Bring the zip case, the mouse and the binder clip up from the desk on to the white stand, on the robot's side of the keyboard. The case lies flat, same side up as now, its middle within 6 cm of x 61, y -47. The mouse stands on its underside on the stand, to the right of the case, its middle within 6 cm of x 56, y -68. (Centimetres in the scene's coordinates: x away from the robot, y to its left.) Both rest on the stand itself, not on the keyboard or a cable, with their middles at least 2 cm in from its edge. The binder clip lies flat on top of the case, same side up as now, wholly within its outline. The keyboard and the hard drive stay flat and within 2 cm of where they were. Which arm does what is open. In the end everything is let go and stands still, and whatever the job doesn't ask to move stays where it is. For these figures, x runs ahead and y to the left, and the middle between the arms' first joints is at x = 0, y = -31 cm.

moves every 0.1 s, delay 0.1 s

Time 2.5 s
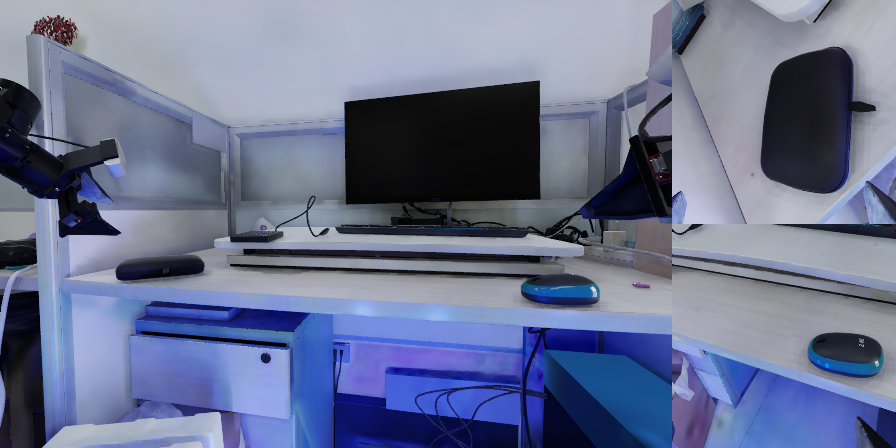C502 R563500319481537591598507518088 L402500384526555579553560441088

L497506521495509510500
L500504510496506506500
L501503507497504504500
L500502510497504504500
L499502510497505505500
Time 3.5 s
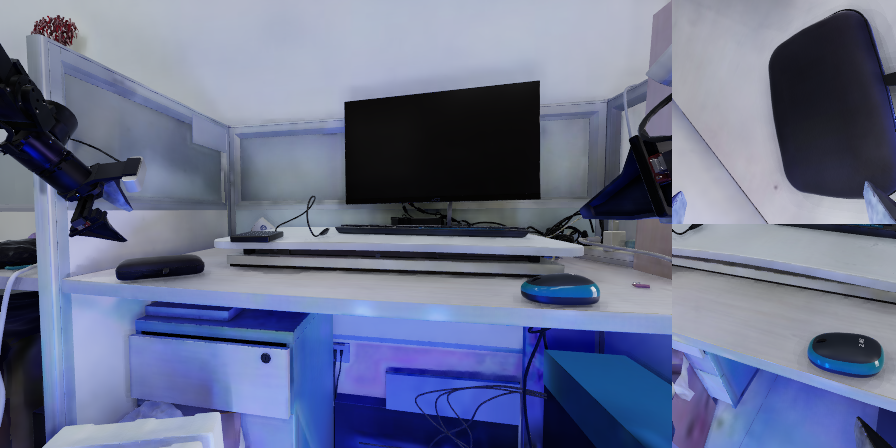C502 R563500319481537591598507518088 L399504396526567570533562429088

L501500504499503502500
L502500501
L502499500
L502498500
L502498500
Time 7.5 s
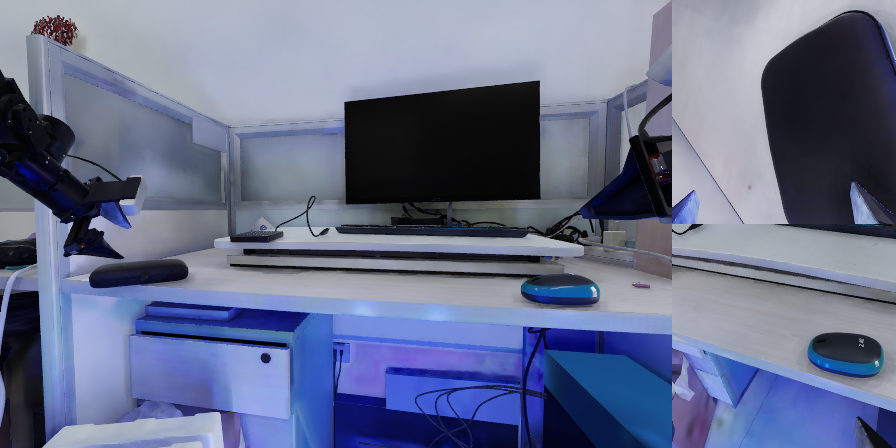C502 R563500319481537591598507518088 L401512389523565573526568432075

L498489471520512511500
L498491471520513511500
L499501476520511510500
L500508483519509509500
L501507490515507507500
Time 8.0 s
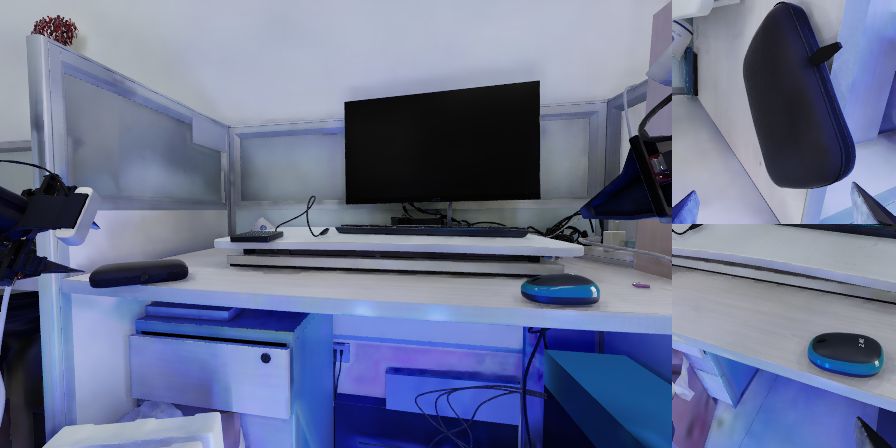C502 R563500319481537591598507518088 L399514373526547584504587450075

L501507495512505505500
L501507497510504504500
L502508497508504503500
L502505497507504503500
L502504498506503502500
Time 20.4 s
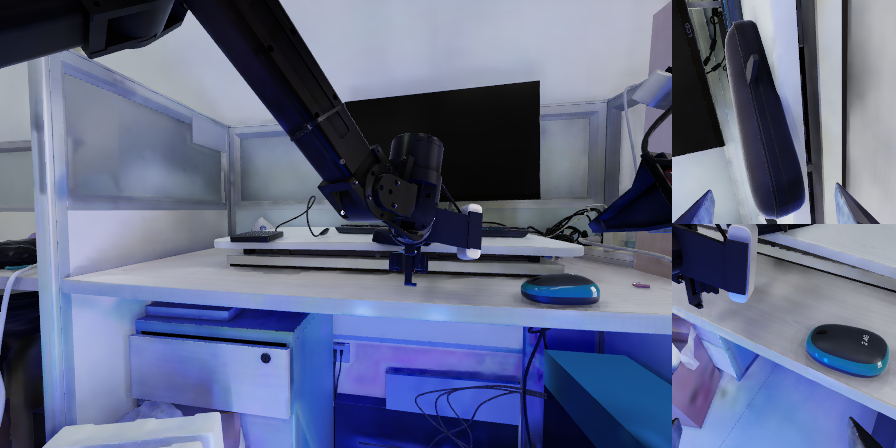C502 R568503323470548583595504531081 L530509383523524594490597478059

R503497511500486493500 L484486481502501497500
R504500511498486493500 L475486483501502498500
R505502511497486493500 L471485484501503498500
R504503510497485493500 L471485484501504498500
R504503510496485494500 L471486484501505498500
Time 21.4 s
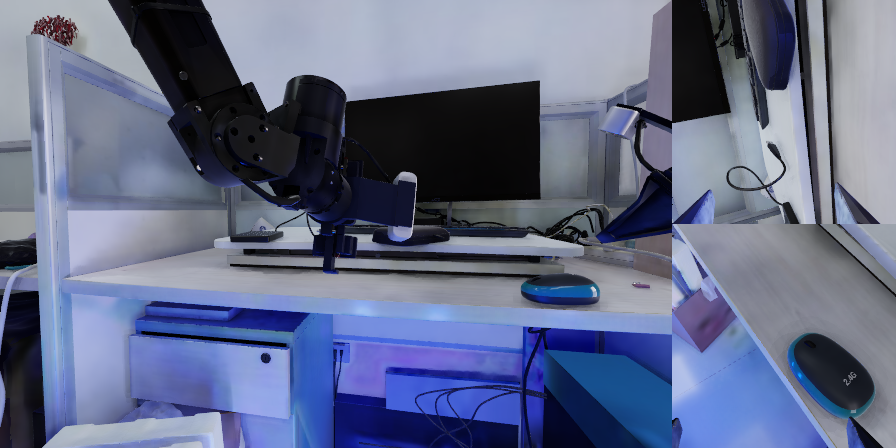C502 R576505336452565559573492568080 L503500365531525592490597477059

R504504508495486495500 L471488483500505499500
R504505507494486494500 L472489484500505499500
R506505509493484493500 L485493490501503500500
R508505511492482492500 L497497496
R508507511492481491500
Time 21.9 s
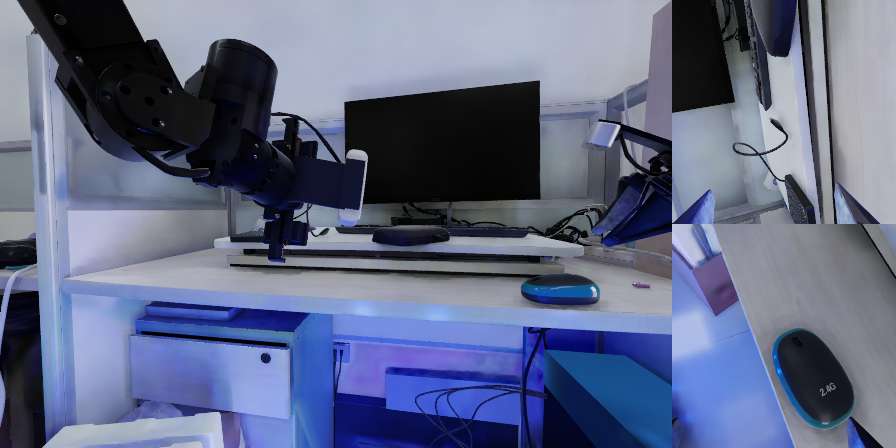C502 R581507343449575542555492583080 L491496358535525590490597477059

R508506510491480491500 L502499499
R507505509491481492500 L501499499
R506504506492484494500 L501498499
R504503502493487496500 L502499499
R501502498495492498500 L502499499
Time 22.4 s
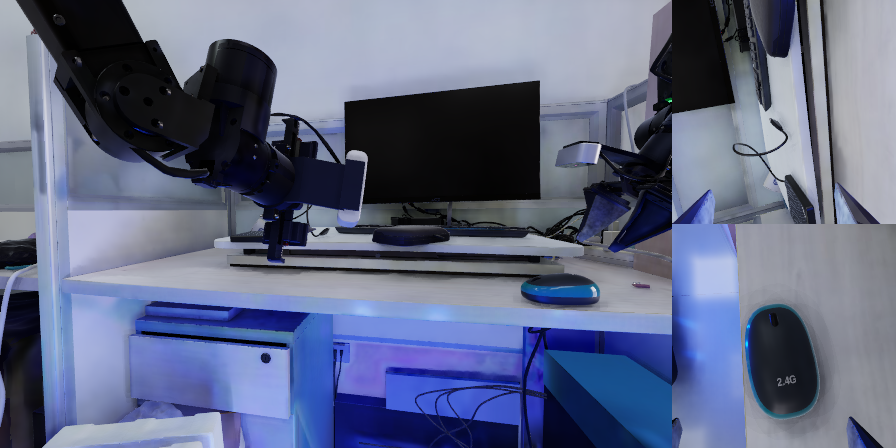C502 R586510351451585519529495596080 L491496358536525590489597477059

R500501498496494498500 L501498500
R500500500496494498500 L501498500
R501500501496493498500 L502499499
R501500499495493498500 L501499499
R501500499495494498500 L501498500
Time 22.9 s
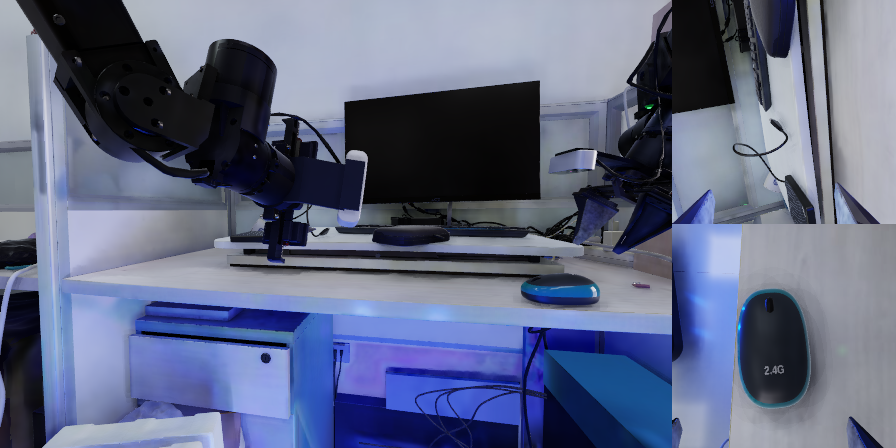C502 R589511353455588511518497598080 L491496358536525590489597477059

R500500499495494499500 L501498500
R499500497496496500500 L501498500
R497499495497498501500 L501498500
R497498495 L501498500
R497498495 L501499500
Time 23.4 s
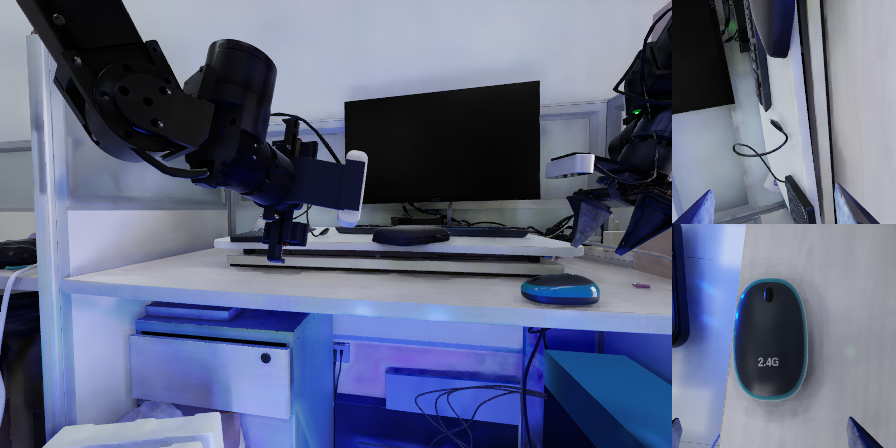C502 R590511355456590506512500599080 L491496358536525590489597478059

R497498495
R497498495
R497498495
R497498495
R496498495
R497498497
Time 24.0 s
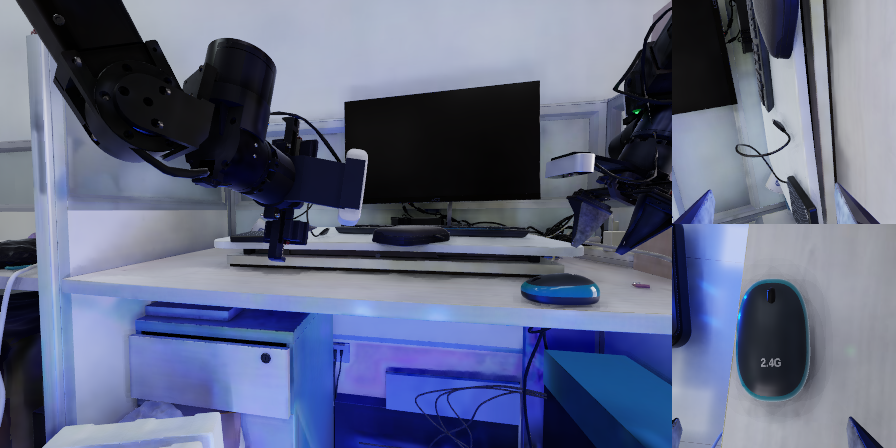C502 R590511354456590505512501599080 L491496358536524590490597478059

R498499498
R499499498
R499499499
R498499499
R498499498
R499499498
R499498499
R499499499
R499499498
R498499499
R490511501
R482523503500502500500
R478528506
R480526508501504500500
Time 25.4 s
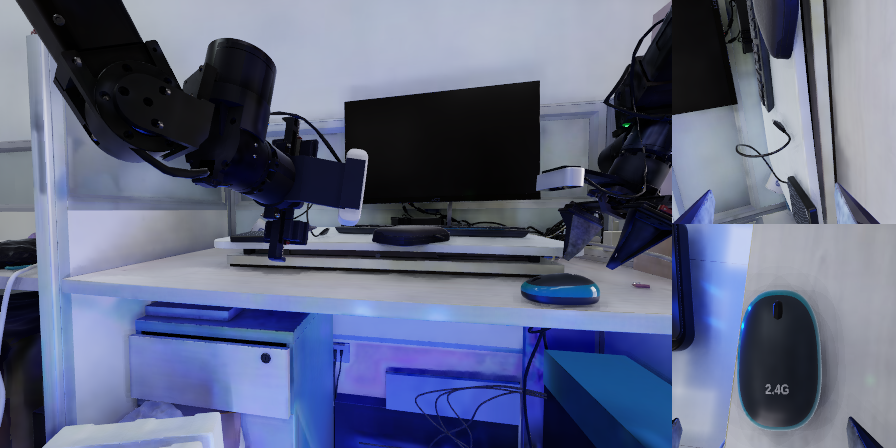C502 R585517354456590503512502599080 L491496358536524590490597478059

R485521506501503500500
R489518504
R494509502500502501460
R497503501500501501460
R498500500500501501475
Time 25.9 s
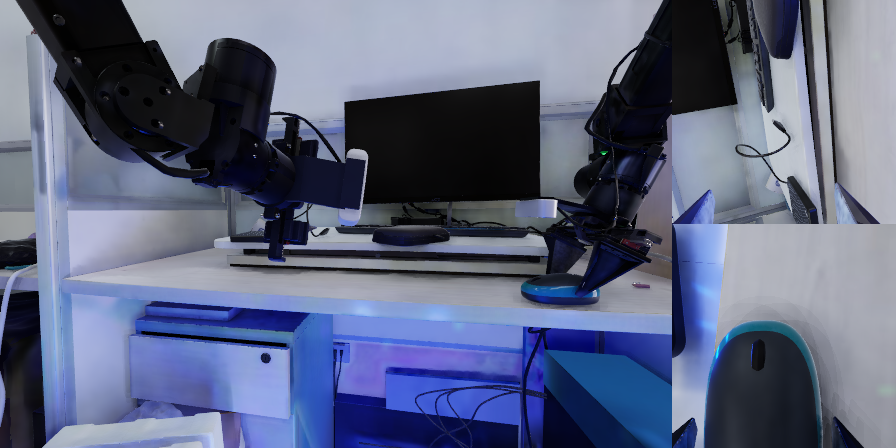C502 R580525356457590505514501599060 L491496358536524590490597478059

R498500500500501501487
R499500500500501501487
R499499499500501501487
R501476499
R504454498
R506438498
R506436496
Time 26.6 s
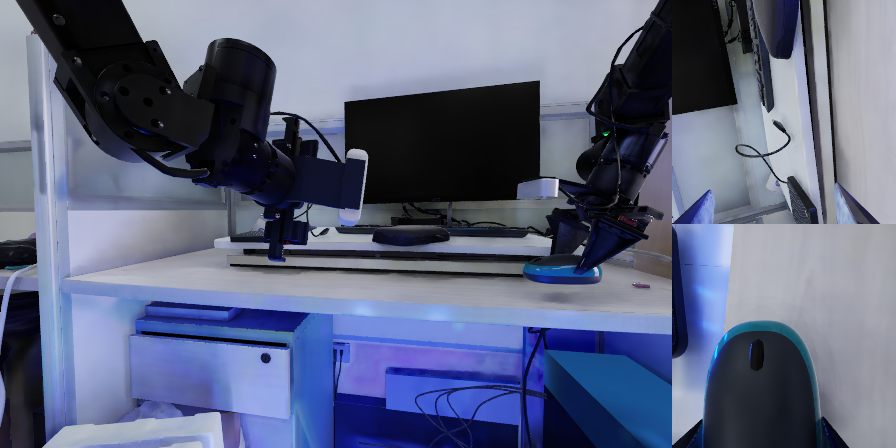C502 R581515357457590506515501599054 L491496358536524590490597478059

R502462494
R499485493
R498497496
R498498498
R498498499
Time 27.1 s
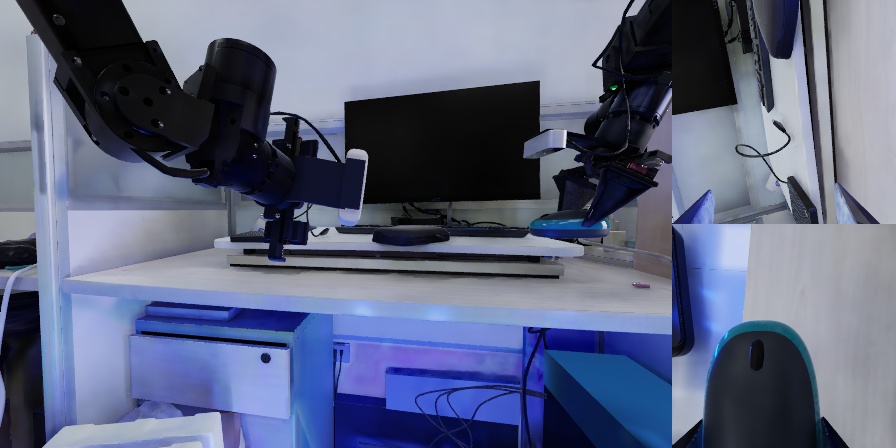C502 R583503356457590506515501599054 L491496358536524590490597478059

R498498499
R499498499
R499498499
R498498499
R498498499
R498497499
R499498499
R499498499
R500498508500508501490
R502498516500516501490
R504498523500521501490
R504497525501523502490
R503498525501524502490
R503498525501523502490
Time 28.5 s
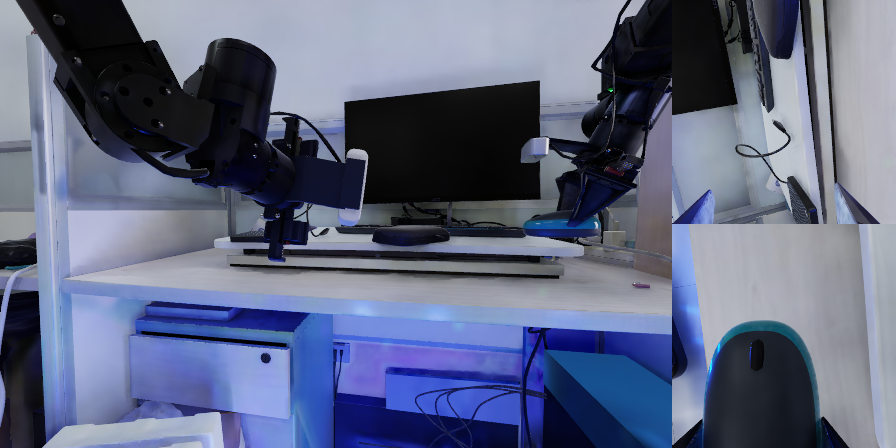C502 R585504364461591516540501592054 L491496358536524590490597478059

R503497525500523502490
R504498525500523501490
R505498526501524500490
R505497526501524500490
R506497526501523501490
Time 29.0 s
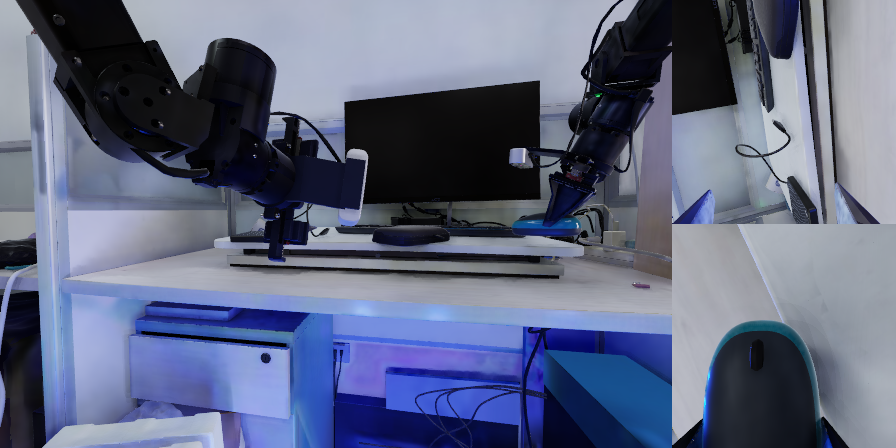C502 R586504375469591528570501572054 L491496358536524590490597478059

R506498526501523501490
R506497526502523500490
R506497527502523500490
R506496527502524500490
R507496527502524500490
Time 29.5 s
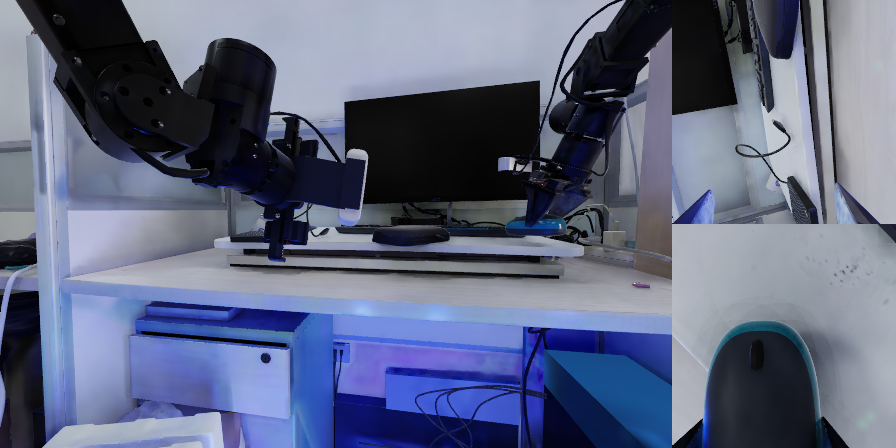C502 R588505386482591537590501543054 L491496358536524590490597478059

R505496518502515500490
R504497516502513500490
R504499516502514500490
R504499515502513500490
R502501512502508500490
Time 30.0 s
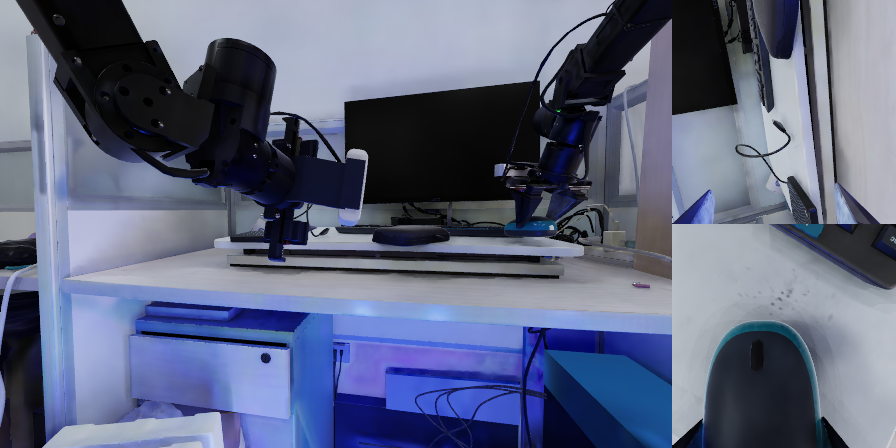C502 R589506393492592539598500519054 L491496358536524590489597478059

R501501509503503500490
R501502508503501500490
R501502508
R501503508
R500504507
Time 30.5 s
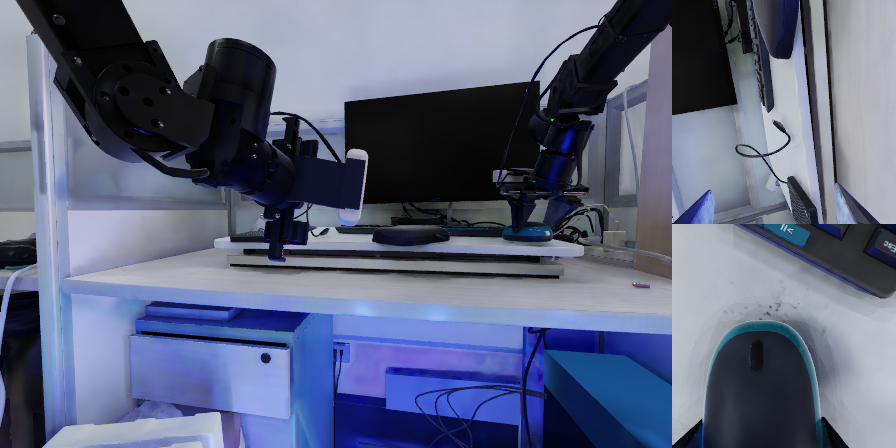C502 R590509396494591540599500515054 L491496358536524590489597478059

R500503505
R500502503501501500521
R500502501500501500521
R500502502500501500514
R500499502
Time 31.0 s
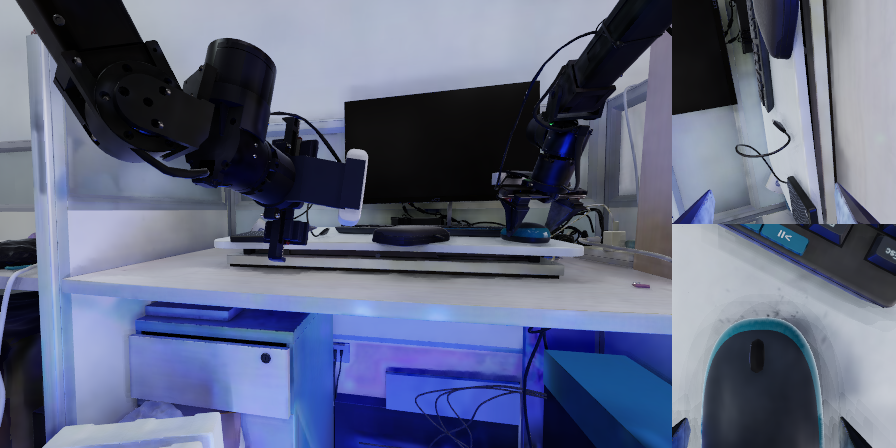C502 R589510397494591541599500515073 L491496358536524590489597478059

R501498502
R501497502
R501497502
R501497502
R501497502
R501497502
R500497502
R500498502
R500498502
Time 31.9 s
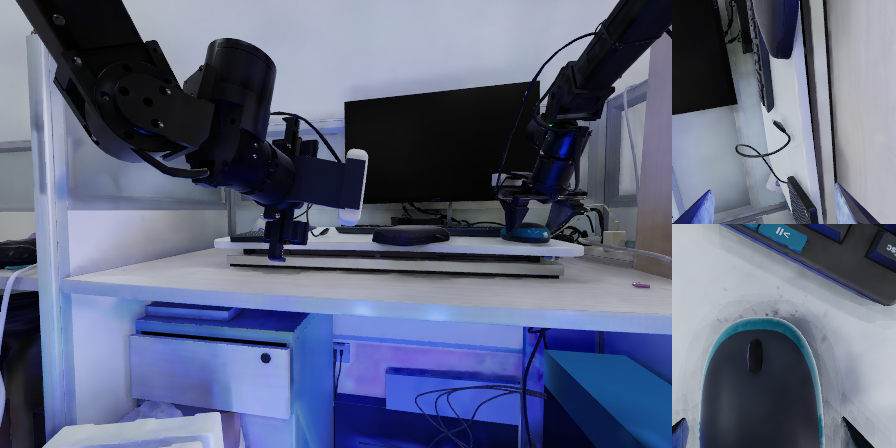C502 R590510397494591541599500514074 L491496358536524590489597478059

R500498502
R500498501
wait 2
R501485496
R502471492
R502461489
R503458488
R511479480503506499460
R519498472504513499460
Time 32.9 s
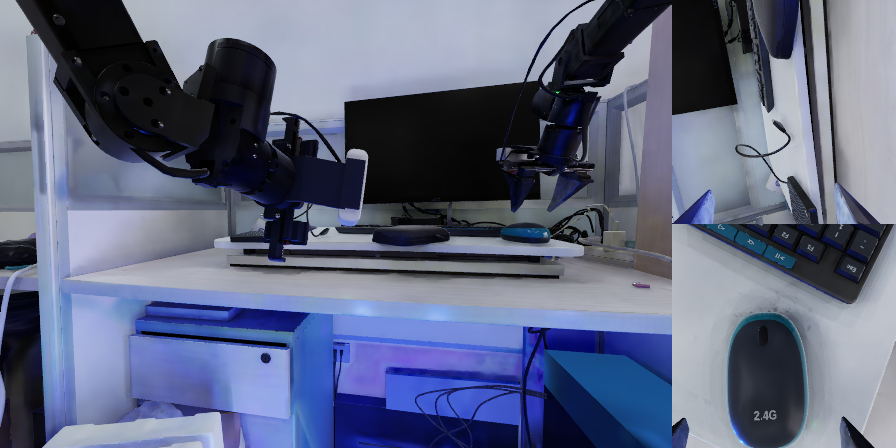C502 R591497393495591542599500513066 L491496358536524590489597478059

R519502482505512499474
R521501485507514498493
R522502480508516498500
R518500485507513499500
R522503487508514499500
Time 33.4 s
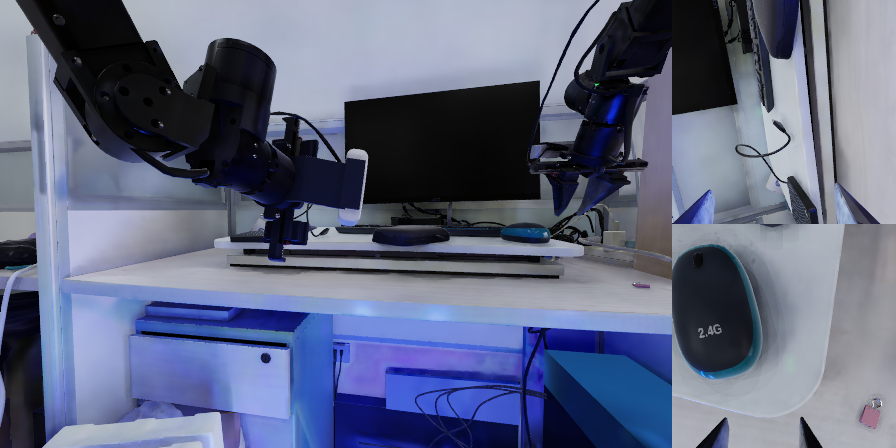C502 R599500381506588547600498492034 L491496358536524590489597478059

R523509482508517499500
R518506487506513499500
R518508491506512498500
R520515489507512498500
R523520485506513498500
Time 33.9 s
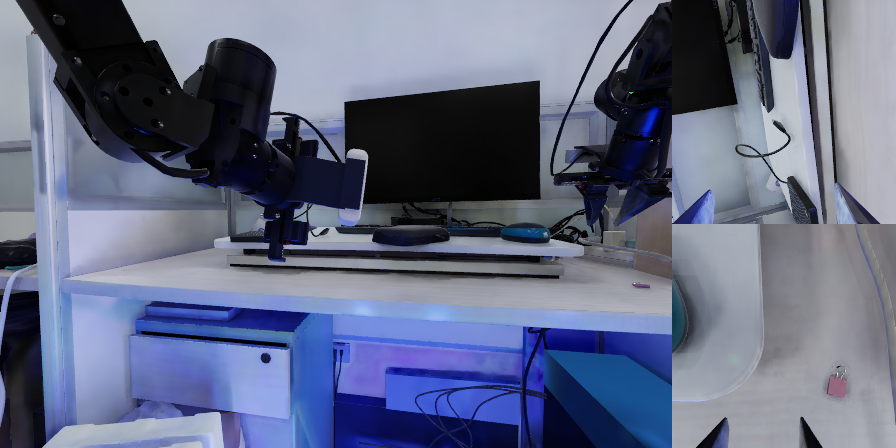C502 R607505374517583552596498471034 L491496358536524590489597478059

R517510492505509498500
R512506497505508498500
R511508497505507499500
R511511495504507499500
R510509496503506499500
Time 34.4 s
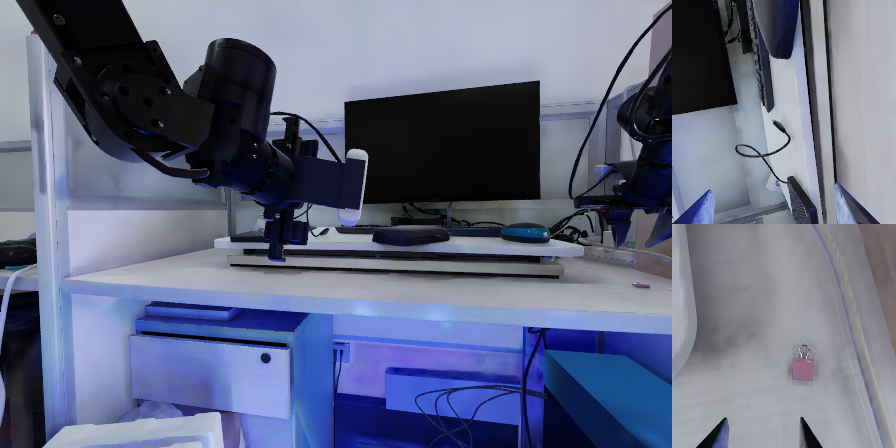C502 R613513369526580553591499458034 L491496358536524590489597478059

R508507497503505499500
R507507497502504499500
R507507497501504499500
R507507498501504499500
R507507497502504499500
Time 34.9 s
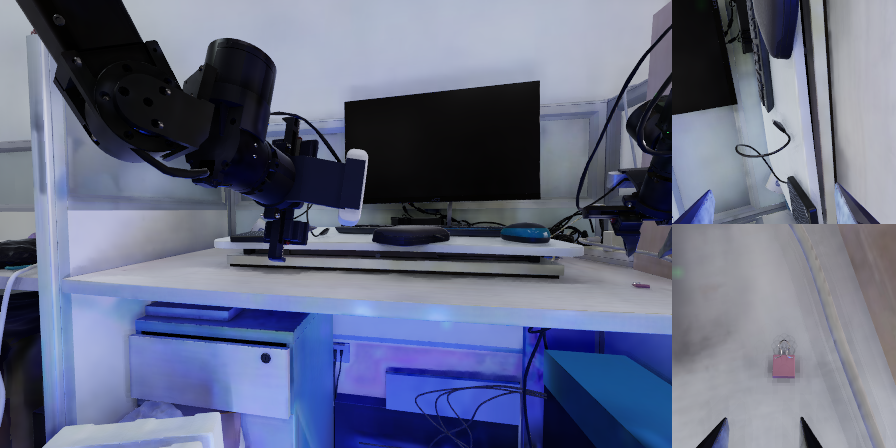C502 R616516367530579554588499452034 L491496358536524590489597478059

R506507497502503499500
R505504499
R503502500
R502501500
R502502499
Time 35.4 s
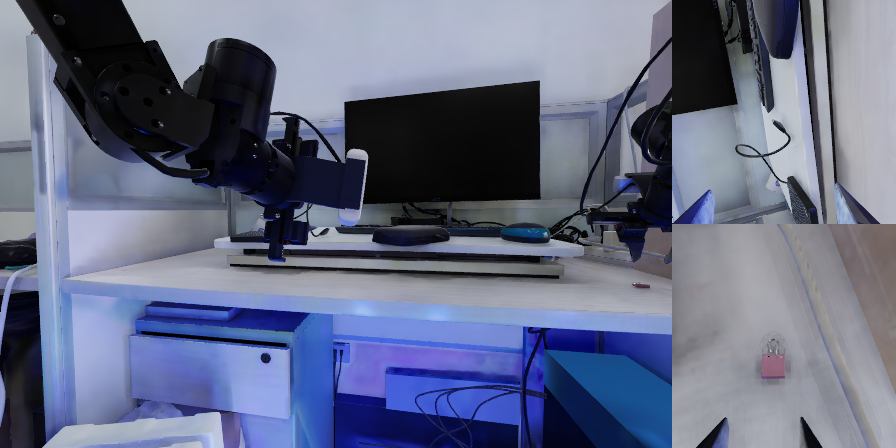C502 R617518367532578555587500450034 L491496358536524590489597478059

R502502499
R502501499
R502501499
R502501499
R502501500
R502501499
R502501500
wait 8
R504507508
R508515516
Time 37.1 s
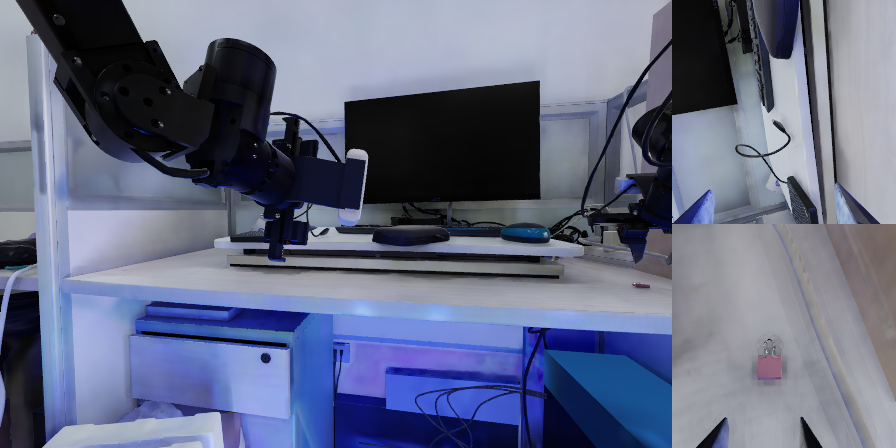C502 R618519367532577554586499449034 L491496358536524590489597478059

R509517518
R509515518
R507513514
R504513509
R501509505
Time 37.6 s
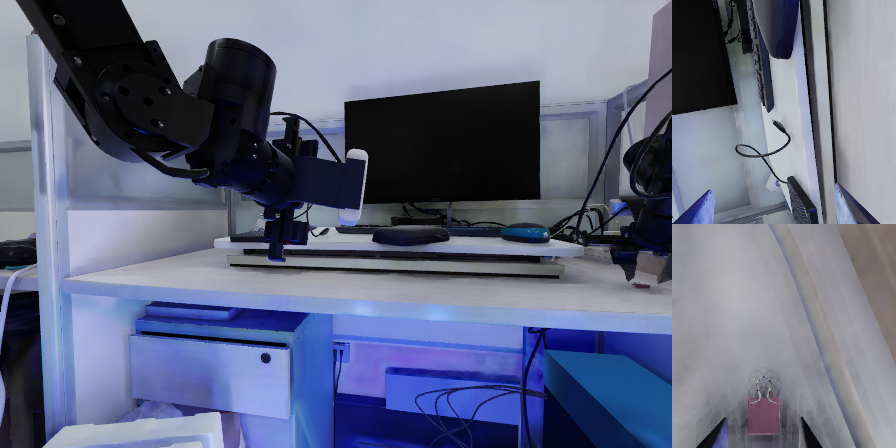C502 R621527374533578554586499449034 L491496358536524590489597478059

R500505504
R499503502500500500474
R499503500499500501474
R498503499499499501488
R497503498499499501493
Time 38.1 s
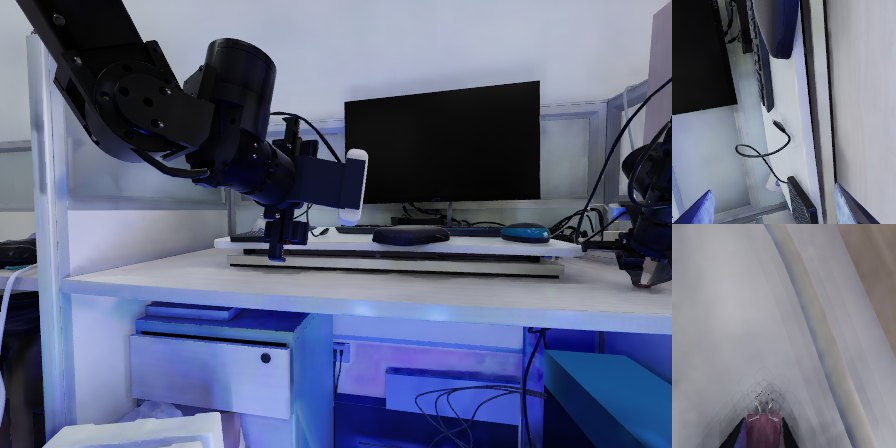C502 R622529375534577555586499448016 L491496358536524590489597478059

R497503498499499501493
R497503499499499501493
R491482501
R486461503
R477448510
R473449514
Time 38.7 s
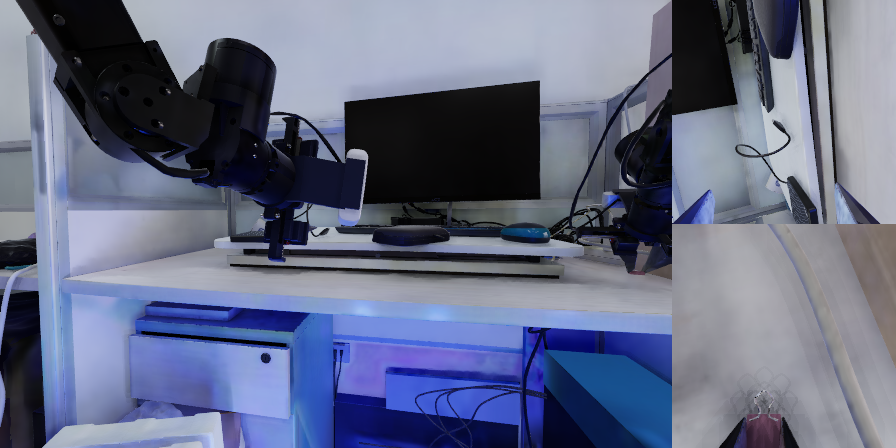C502 R619520377533577554586499449016 L491496358536524590489597478059

R467458512
R467461511
R480475506
R493490499
R501499496
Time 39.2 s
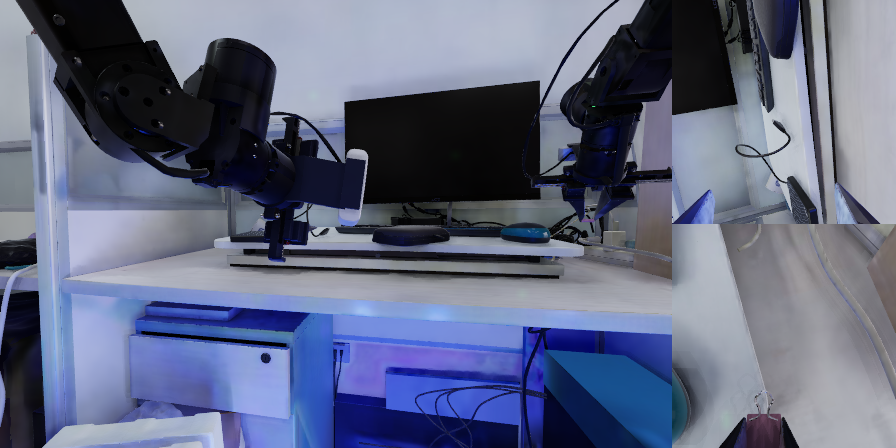C502 R607503384532577555587499450016 L491496358536524590489597478059

R501499498
R500498499
R499498499
R499498499
R500497499
R500497499
R500498499
R499498499
R500498499
R500498499
R485495502500498500490
R470492505500496500490
R460490507500494500490
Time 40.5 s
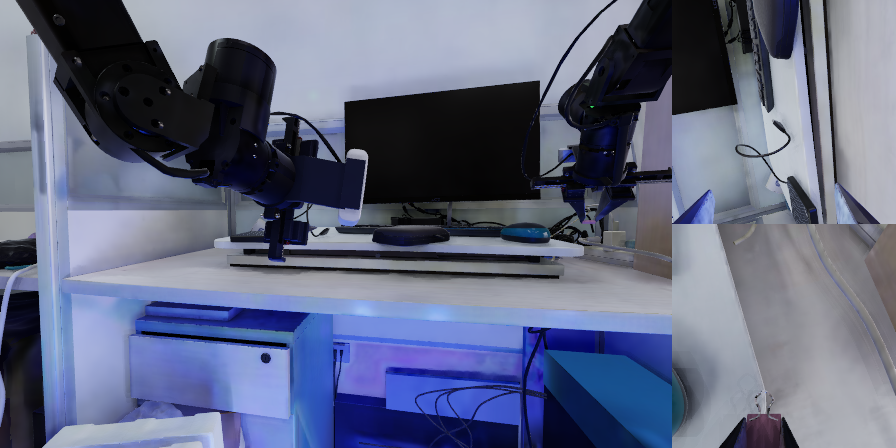C502 R604503383532578554587499450016 L491496358536524590489597478059

R475490504500497500490
R478490504500497500490
R473490504500497500490
R462490507501495500490
R474493504500496500490
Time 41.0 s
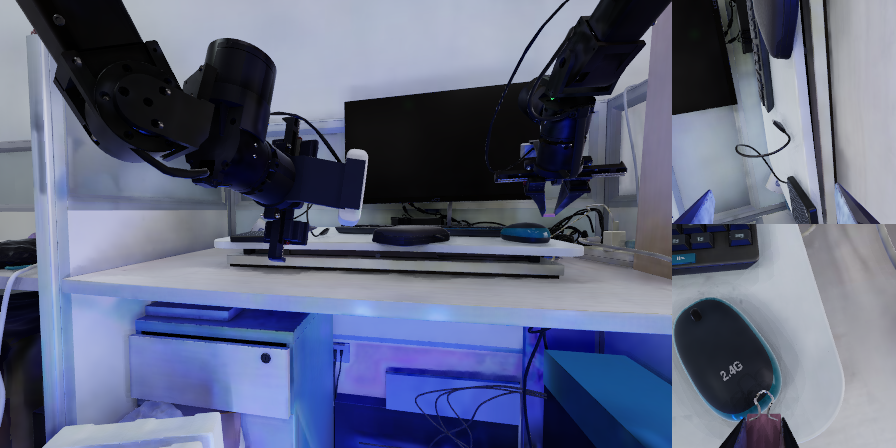C502 R589500387528578556590499457016 L491496358536524590489597478059

R477494504500497500490
R472495506499497500490
R462496508499495500490
R475498504499496500490
R478499505499497500490
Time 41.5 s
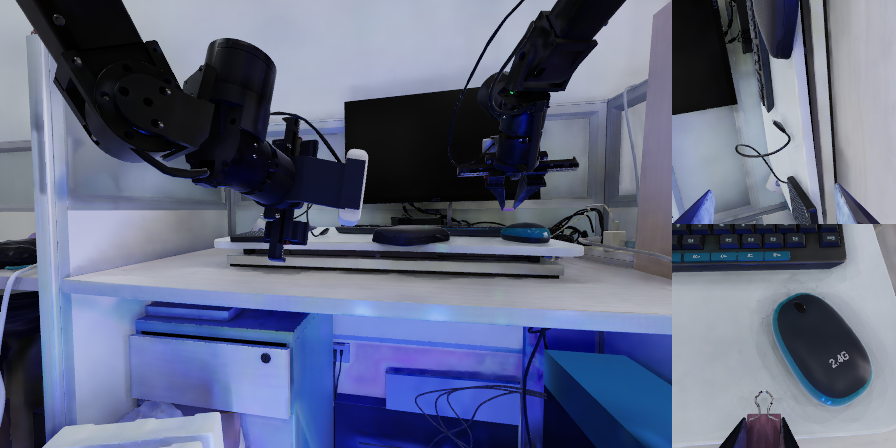C502 R574497390523578559593499464016 L491496358536524590489597478059

R473498508500497499490
R463498510500495500490
R475499506499496500490
R478500507499497500490
R473501510499497499490
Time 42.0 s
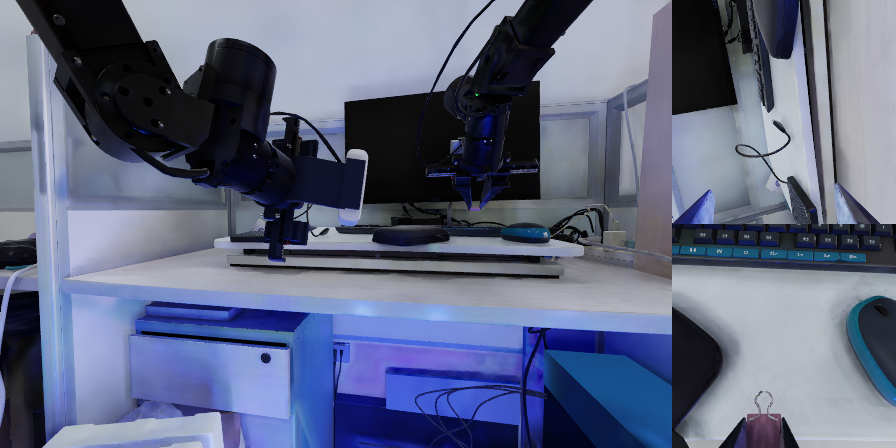C502 R562497394519578560596499470016 L491496358536524590489597478059

R463501511500495500490
R476501506499496500490
R479501507500497500490
R474501511500497499490
R466502512499495499490
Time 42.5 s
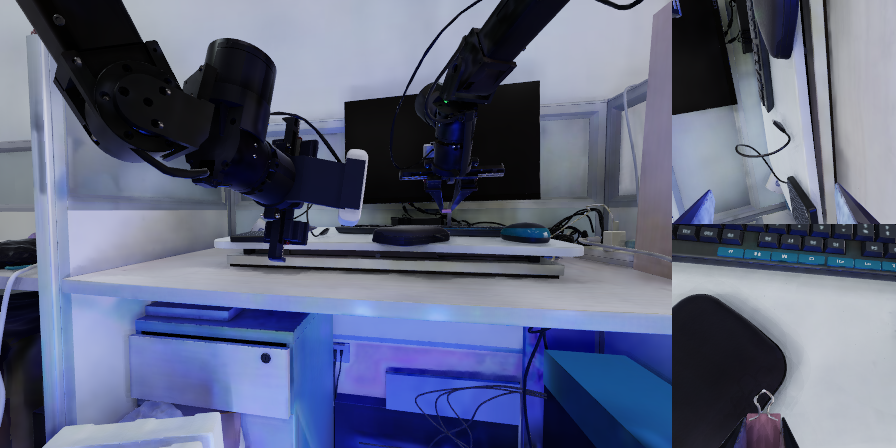C502 R549498400516577561597499476016 L491496358536524590489597478059

R475502506499496500490
R484504505
R486504507499498500490
R484505506
R485504503499497500490
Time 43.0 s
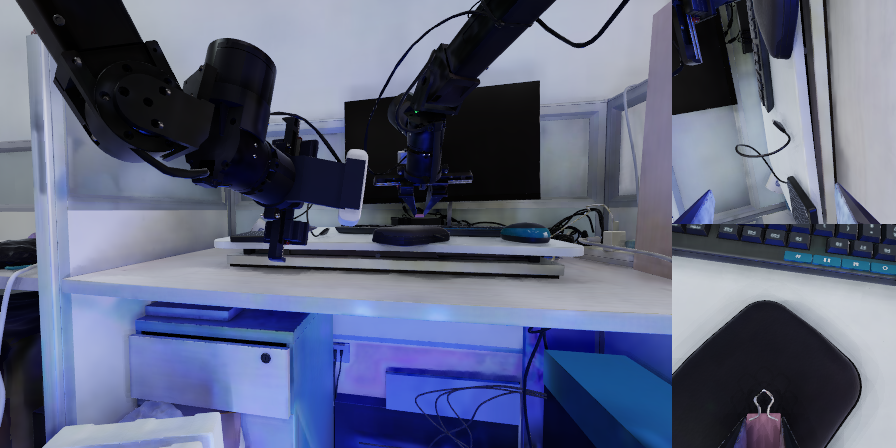C502 R539500404513578562598499481016 L491496358536524590489597478059

R488502503
R494500502
R497503500
R498505500
R498507501
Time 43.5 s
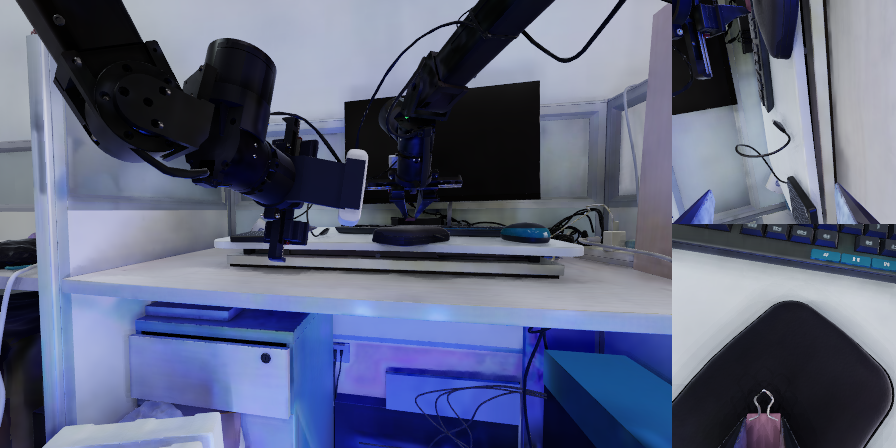C502 R535502406512578562599499483016 L491496358536524590489597478059

R498508501
R499507501
R499504501
R499501501500499500515
R499500500500499500515
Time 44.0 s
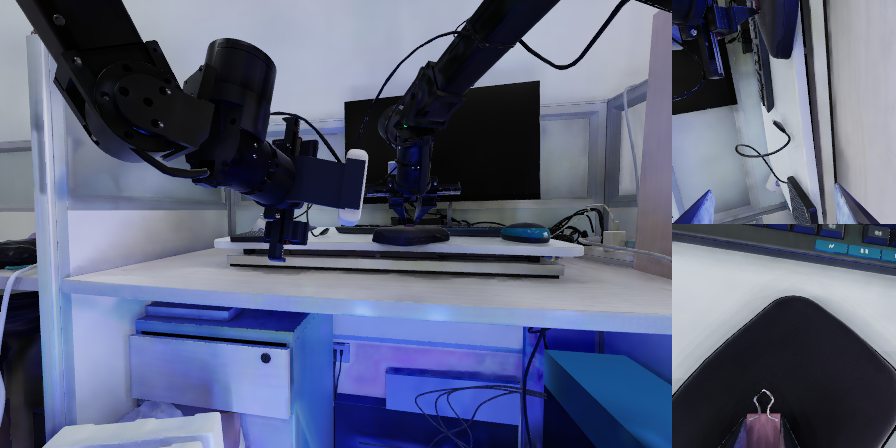C502 R535505406512578562599499483017 L491496358536524590489597478059

R499500499500499500511
hold
hold
hold
hold
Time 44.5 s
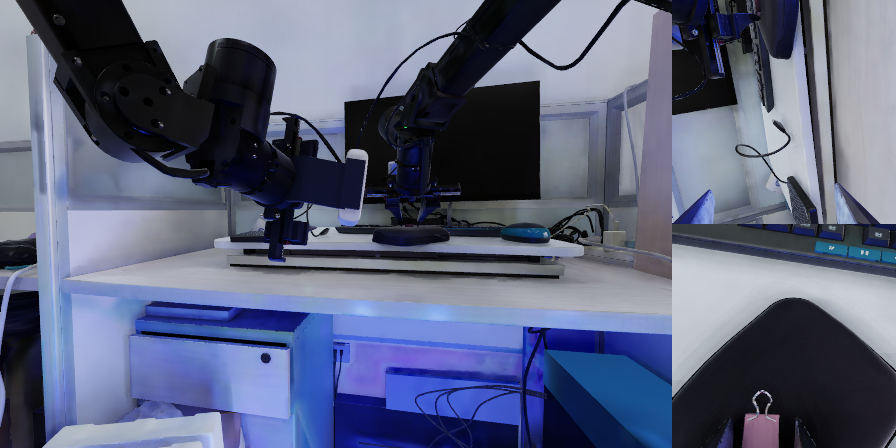C502 R535505407512577562599499483030 L491496358536524590489597478059

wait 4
R501480491
R503459484500498500500
R508459476502496500500
R511469473503494500500
R513480472502494500500
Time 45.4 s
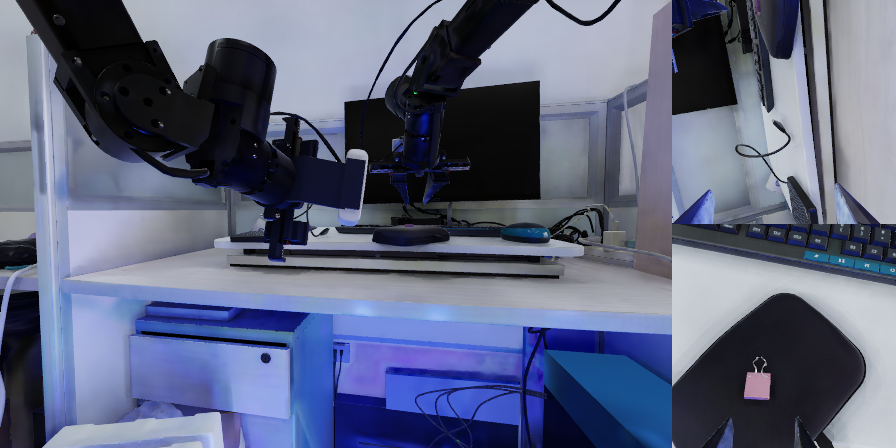C502 R537494398509578562599499488030 L491496358536524590489597478059

R508487485502496500500
R508484486503496500500
R509483479503494500500
R511480475503494500500
R508483486504496501500
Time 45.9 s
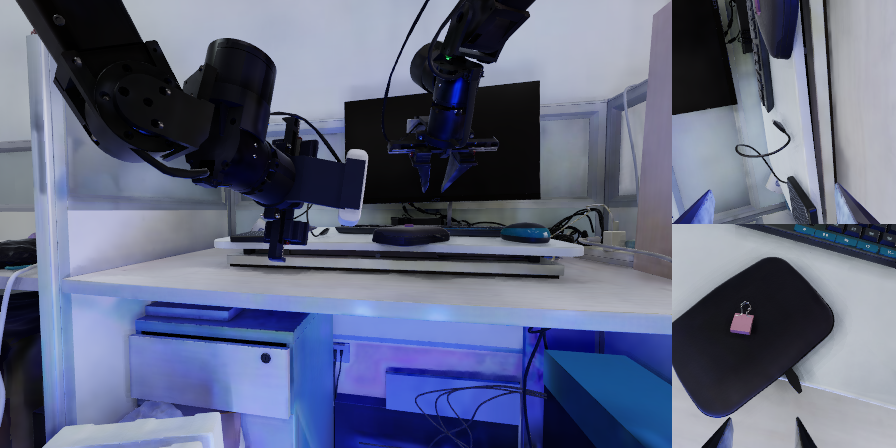C502 R542488385503578562600498497030 L491496358536524590489597478059

R506487489503497501500
R506490489502497500500
R506489489503497500500
R506490491502498500500
R504492494
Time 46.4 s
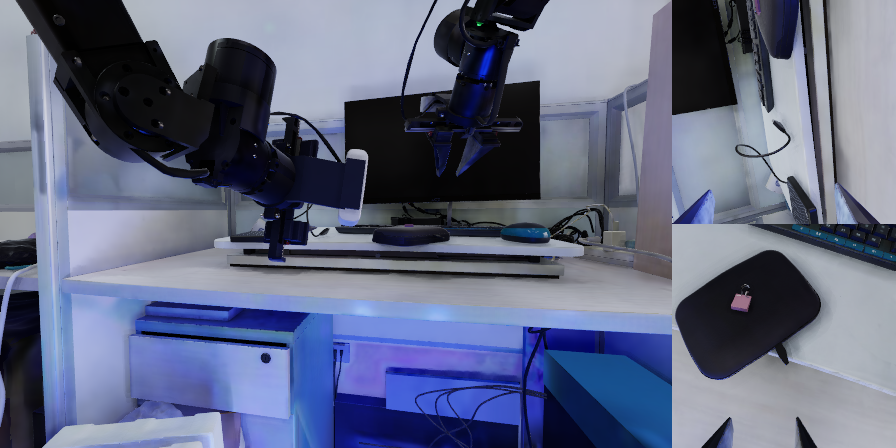C502 R545483378499577564600499503030 L491496358536524590489597478059

R504493495502499500500
R504495496
R503495497502499500500
R503494497
R503493497502499500500
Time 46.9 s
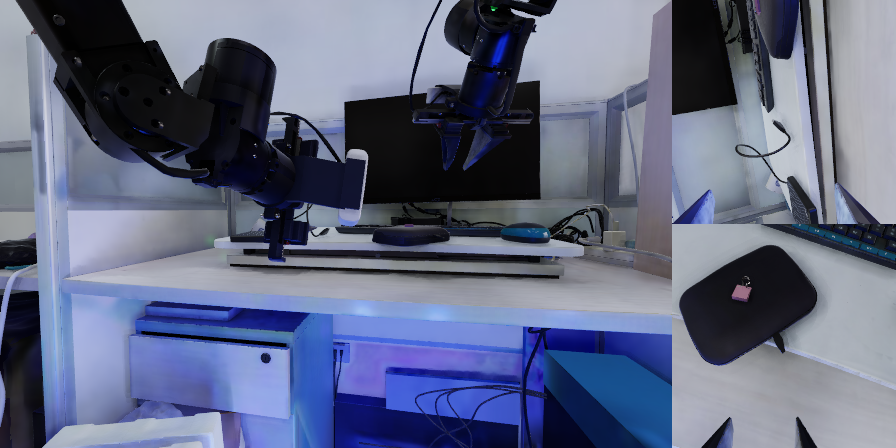C502 R546481374498576564600499505030 L491496358536524590489597478059

R502494499
R502497501
R501499502
R501498503
R501498503
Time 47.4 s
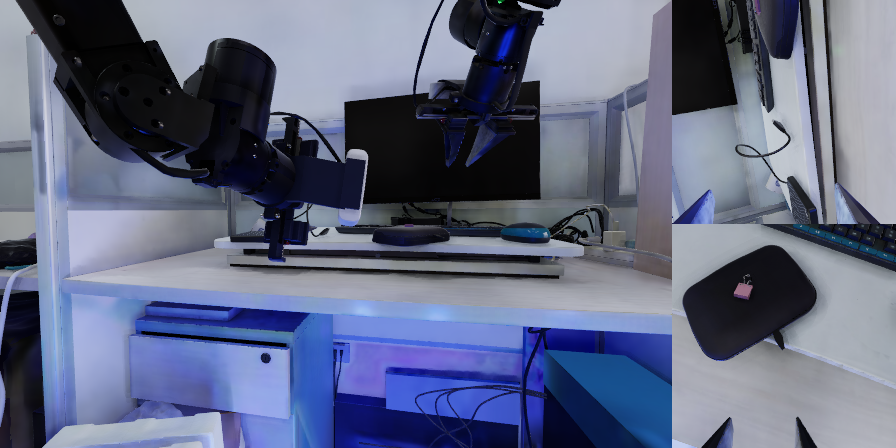C502 R547480373497576565600499506030 L491496358536524590489597478059

R501498503
R501497503
R501497503
R501498503
R501497503
R501498503
R501498503
R501498503
R501498503
R501497503
R501498503
R501498503
R501498503
R500498502
R500498502
R500498502
R500498502
R500499502
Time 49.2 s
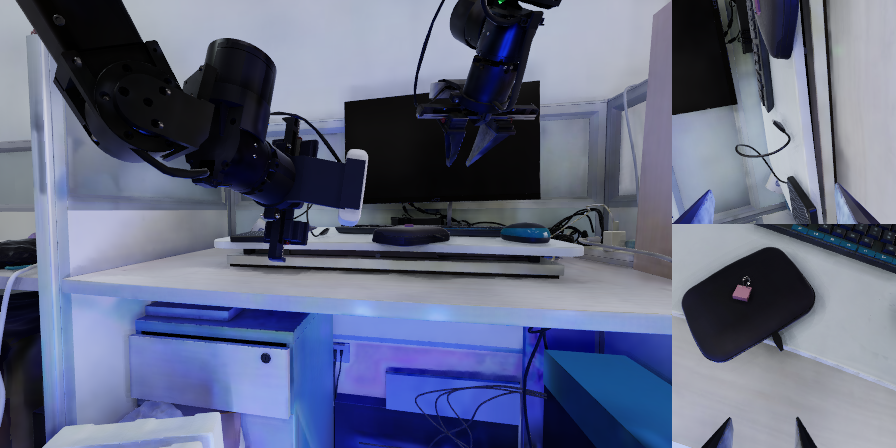C502 R547479373497576565600499506030 L491496358536524590489597478059

done
